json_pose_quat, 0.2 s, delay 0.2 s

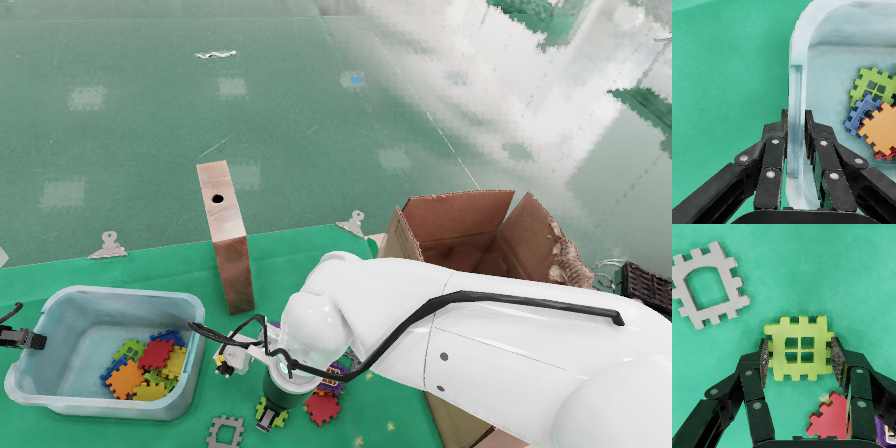R 423 -67 13, 8 13 -99, 79 -61 -2, 50. L 566 282 108, 28 -14 -95, -26 -96 7, 13. Camera 222 -55 745, 60 -22 -77, -23 -97 10
{"right": {"position": [0.423, -0.067, 0.013], "rotation": [0.043, -0.896, -0.437, -0.067], "gripper": 0.050}, "left": {"position": [0.566, 0.282, 0.108], "rotation": [0.055, 0.979, -0.125, 0.151], "gripper": 0.013}}

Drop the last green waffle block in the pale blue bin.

{"right": {"position": [0.423, -0.069, 0.025], "gripper": 0.041}, "left": {"gripper": 0.003}}
